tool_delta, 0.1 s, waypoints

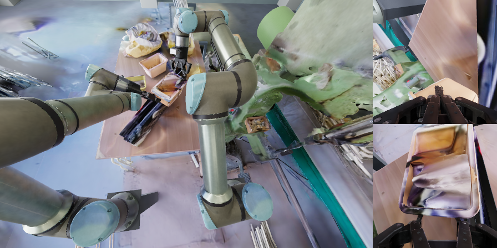R -15 562 614, -6 89 -45, -87 17 46, 50. L -132 566 434, 81 59 2, -51 67 54, 0. Camera 772, 4 89 45, 100 -5 0

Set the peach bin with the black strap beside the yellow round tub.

R518518505497503507499 L506519472504505505500
